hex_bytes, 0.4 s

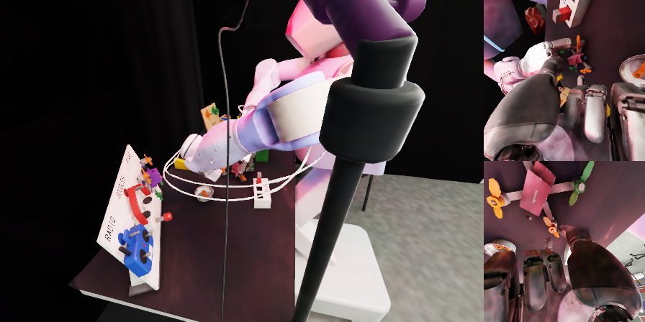R 6 540 731, -13 99 9, 64 1 77, 26, tips -51 -71 199, -47 -104 198, -28 -75 101, -8 -76 93, 11 -84 84. L -70 463 661, 62 69 38, -78 48 40, 51, tips -53 65 197, -52 128 197, -28 79 96, -7 80 91, 13 87 82. Camera 597, 0 55 83, 100 0 0

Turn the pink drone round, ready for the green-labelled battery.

8228BC7547FF81774DB2D8008008008008008008008008008008008008008008007B681F8677928998347BC800800800800800800800800800800800800800800800
